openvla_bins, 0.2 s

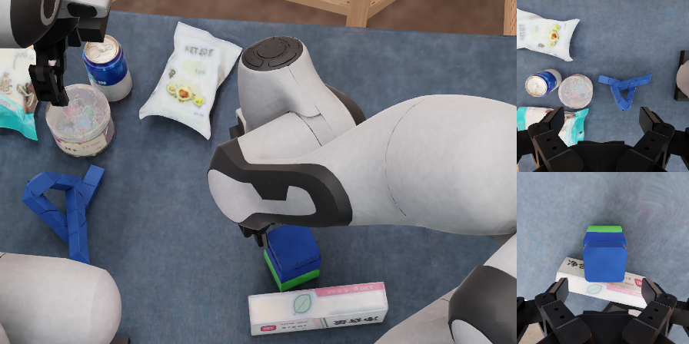R 49 79 1180, 11 64 76, 92 -36 18, 85. L -248 -131 1099, 0 46 89, -8 88 -46, 85. Camera 1238, 0 -44 -90

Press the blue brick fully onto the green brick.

done
